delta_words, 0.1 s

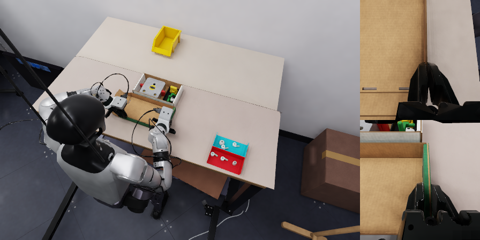R -54 918 531, 27 63 73, 93 2 -36, 9. L -257 903 548, 54 82 -21, -37 0 -93, 3. Camera 937, 0 86 50, 100 0 0

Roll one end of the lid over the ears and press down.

R close 9 L right 1 away 2 close 1
